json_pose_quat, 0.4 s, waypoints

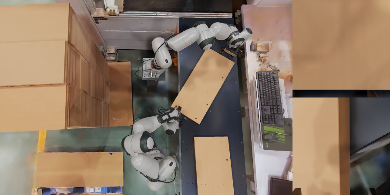R 189 30 18, 34 58 -74, -40 -62 -67, 80. L 686 595 3, -15 -22 -96, -85 53 1, 84. Camera -114 -91 1513, 0 15 -99, 100 2 0
{"right": {"position": [0.189, 0.030, 0.018], "rotation": [0.350, -0.896, 0.259, -0.086], "gripper": 0.080}, "left": {"position": [0.686, 0.595, 0.003], "rotation": [0.119, 0.481, -0.867, 0.061], "gripper": 0.084}}

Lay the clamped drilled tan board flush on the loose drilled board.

{"right": {"position": [0.194, 0.032, 0.012], "rotation": [0.344, -0.896, 0.263, -0.096]}, "left": {"position": [0.687, 0.595, 0.003]}}
